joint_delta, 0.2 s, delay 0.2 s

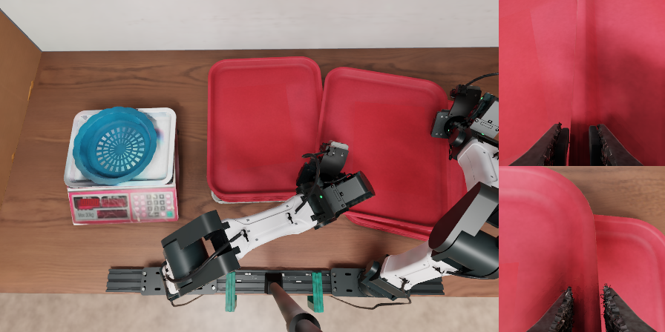R joints -29 103 67 -10 -8 -19, 429 -471 136, 66 -24 -71, -19 -97 15, 16. L joints -67 109 78 -25 -45 -34, 300 -110 155, 81 -5 -58, -20 -96 -19, 13. Camera 32 45 916, 31 2 -95, 1 -100 -2

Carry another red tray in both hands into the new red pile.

R401516564484430438484 L456606668450457482487
